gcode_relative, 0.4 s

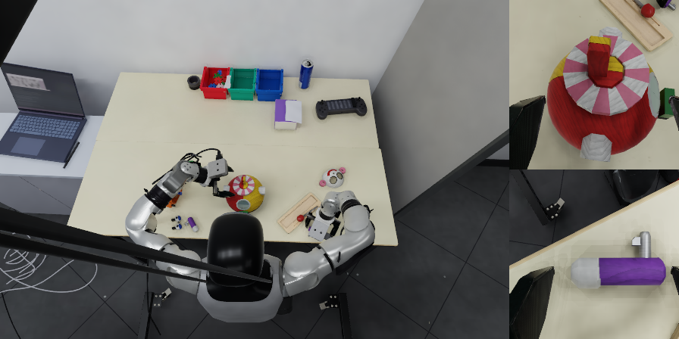R 191 -245 23, -28 12 -95, 46 89 -3, 77. L 308 55 174, 10 -77 -64, -99 -11 -2, 83. Camera -110 -47 1058, 47 3 -88, 2 -100 -2

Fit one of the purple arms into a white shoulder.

T1 G91 G1 X-1.0 Y0.8 Z-2.0 A0.0 B-0.1 C0.0 S36.2
T2 G91 G1 X0.0 Y0.0 Z0.0 A0.0 B0.0 C0.0 S82.5
